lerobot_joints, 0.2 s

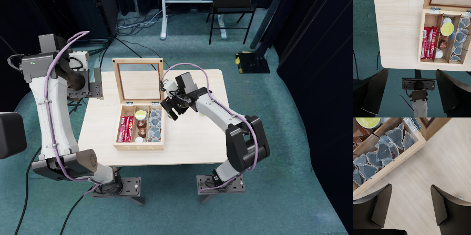R joints 26 88 63 -29 -17 -19, 320 -33 127, 38 51 -78, 78 -63 -3, 72. L joints 12 85 111 -88 4 9, 269 279 316, 47 2 -88, 3 -100 0, 87. Camera -143 -31 866, 50 -1 -87, -3 -100 0
{"right_j1.pos": 25.8, "right_j2.pos": 88.2, "right_j3.pos": 63.4, "right_j4.pos": -29.3, "right_j5.pos": -17.0, "right_j6.pos": -19.4, "right_grip.pos": 83, "left_j1.pos": 11.9, "left_j2.pos": 85.1, "left_j3.pos": 110.6, "left_j4.pos": -88.0, "left_j5.pos": 4.4, "left_j6.pos": 8.9, "left_grip.pos": 100}

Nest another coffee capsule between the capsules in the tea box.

{"right_j1.pos": 20.8, "right_j2.pos": 78.4, "right_j3.pos": 54.4, "right_j4.pos": -21.5, "right_j5.pos": -13.7, "right_j6.pos": -13.5, "right_grip.pos": 82, "left_j1.pos": 11.9, "left_j2.pos": 85.1, "left_j3.pos": 110.6, "left_j4.pos": -88.0, "left_j5.pos": 4.4, "left_j6.pos": 8.9, "left_grip.pos": 100}
